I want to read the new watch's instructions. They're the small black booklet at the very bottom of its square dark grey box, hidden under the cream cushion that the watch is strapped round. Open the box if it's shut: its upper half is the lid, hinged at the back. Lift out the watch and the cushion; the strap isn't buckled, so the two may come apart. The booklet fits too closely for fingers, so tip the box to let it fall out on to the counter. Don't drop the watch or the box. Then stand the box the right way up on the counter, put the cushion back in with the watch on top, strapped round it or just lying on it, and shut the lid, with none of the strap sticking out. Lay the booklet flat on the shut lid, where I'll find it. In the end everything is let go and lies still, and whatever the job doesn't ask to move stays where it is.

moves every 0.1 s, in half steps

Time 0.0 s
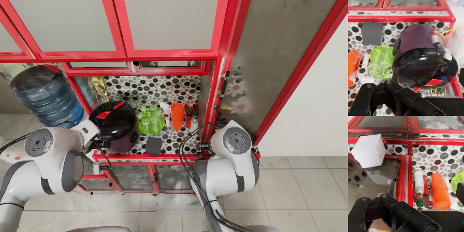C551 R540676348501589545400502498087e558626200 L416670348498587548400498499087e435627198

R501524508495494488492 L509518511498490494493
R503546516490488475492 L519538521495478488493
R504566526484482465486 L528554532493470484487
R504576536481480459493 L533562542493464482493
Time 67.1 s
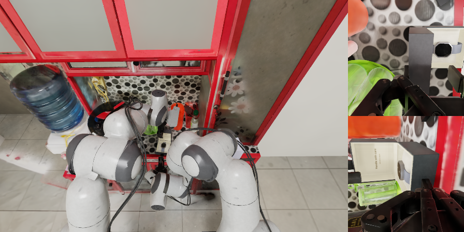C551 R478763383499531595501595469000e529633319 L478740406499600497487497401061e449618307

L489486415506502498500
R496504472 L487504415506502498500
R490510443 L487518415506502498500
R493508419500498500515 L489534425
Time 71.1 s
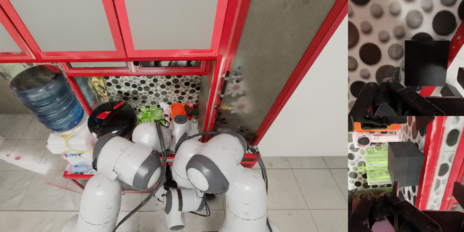C551 R487757361483531593506595469080e532621308 L512764391506600504545501410083e464625309

L509522513
L509522513
L511524513
L511520513
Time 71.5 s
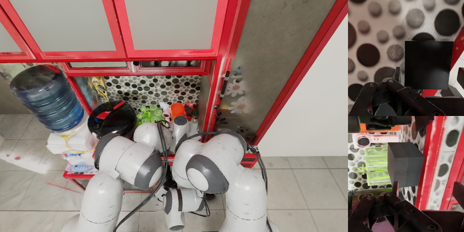C551 R487757361483531593506595469080e532621308 L512766391506600504545501411083e465626310

L511514513
L511508513
L509504513
L509502511
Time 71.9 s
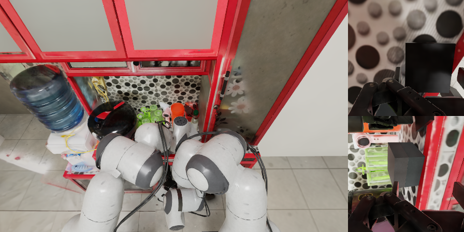C551 R487757361483531593506595469080e532621308 L512767391507600504545501411083e465627311

L507502508
L504504506
L502502502
hold
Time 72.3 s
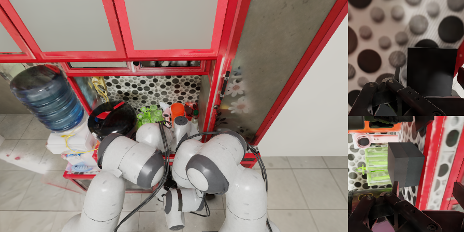C551 R487757361483531593506595469080e532621308 L513768392507600504546501411083e466628311

hold
L498498498
L498498498
L498498496
L498498496
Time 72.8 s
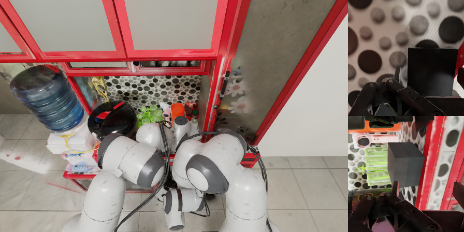C551 R487757361483531593506595469080e532621308 L513768393507600504546501411083e466628311

L498498496
L498498496
L498498496
hold
hold
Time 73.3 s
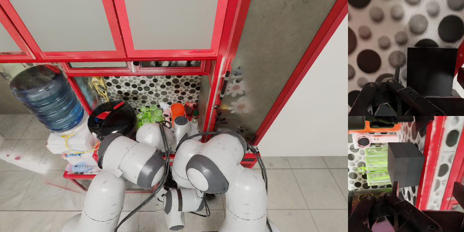C551 R487757361483531593506595469080e532621308 L513768392507600504546500411083e466628311

hold
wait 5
L500496500500500500460
L498496500500500500460
L498498500500500500460
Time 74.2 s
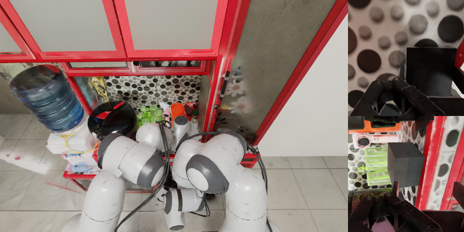C551 R487757361483531593506595469080e532621308 L513768392507600504546500411069e466628311

L498498500500500500460
L498500498500500500460
L498502498500500500460
L498486498500500500460
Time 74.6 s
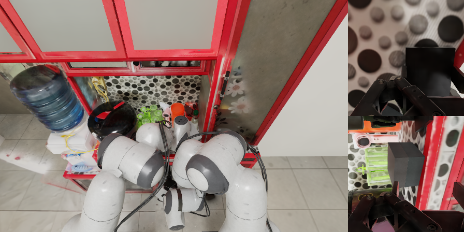C551 R487757361483531593506595469080e532621308 L513768392507600504546500411067e466628311

L498472498
L500434498
L498402498
L498376496
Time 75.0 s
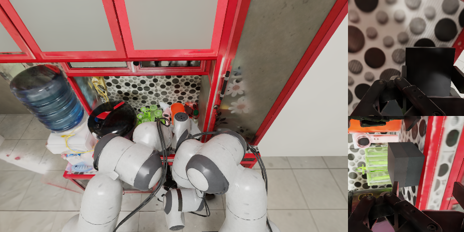C551 R487757361483531593506595469080e532621308 L513759393507600503546500411067e464624308

L496364494
L495402492
L493446492
L493488492
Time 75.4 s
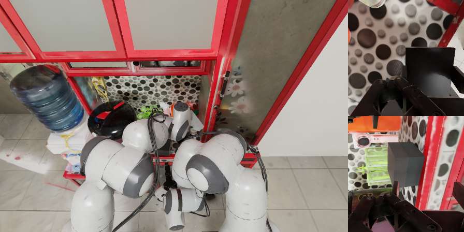C551 R487757361483531593506595469080e532621308 L514743393508600503545499411067e460618301

L493510492
L492514494
L494512498
L496508502
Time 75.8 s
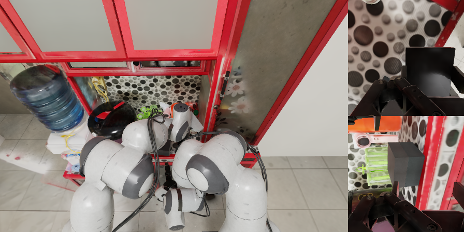C551 R487757361483531593506595469080e532621308 L513744391508600502545499411067e460617301

L498504506
L499502508
L501502508
L504502506
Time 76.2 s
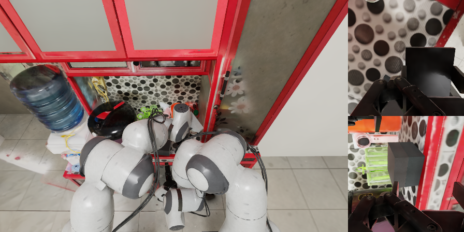C551 R487757361483531593506595469080e532621308 L513744391507600503545500411067e460617301

L504502506
L502502504
L500504502
hold
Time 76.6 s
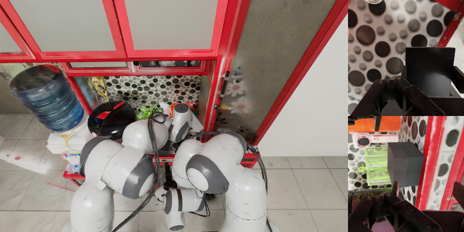C551 R487757361483531593506595469080e532621308 L513744392507600504546500411067e460617301

hold
hold
hold
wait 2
L470500502500516498490
